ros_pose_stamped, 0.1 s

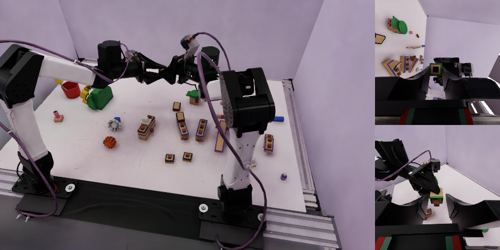R 398 -26 238, 43 90 3, 89 -41 -17, 49. L 406 -9 229, 60 -78 -18, 15 -11 98, 31. Camera -346 -219 727, 70 11 -71, 15 -99 0
right_pose: {position: {x: 0.3984, y: -0.0255, z: 0.2377}, orientation: {x: -0.619, y: -0.321, z: -0.570, w: 0.435}}
right_gripper: {position: 0.0492}
left_pose: {position: {x: 0.4058, y: -0.0093, z: 0.2293}, orientation: {x: 0.720, y: 0.265, z: 0.189, w: 0.613}}
left_gripper: {position: 0.0310}

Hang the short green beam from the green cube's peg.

right_pose: {position: {x: 0.3898, y: -0.0460, z: 0.2320}, orientation: {x: -0.627, y: -0.318, z: -0.563, w: 0.436}}
right_gripper: {position: 0.0494}
left_pose: {position: {x: 0.4057, y: -0.0091, z: 0.2265}, orientation: {x: 0.721, y: 0.266, z: 0.187, w: 0.611}}
left_gripper: {position: 0.0192}
